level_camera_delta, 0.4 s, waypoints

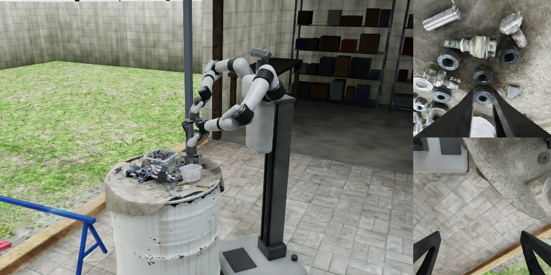R -68 699 1969, 0 100 -1, -93 0 -36, 89. L -74 809 1705, 4 97 -24, 99 -1 15, 20. Camera 823, 0 34 94, 100 0 0

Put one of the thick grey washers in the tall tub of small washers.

L495426499504515501480
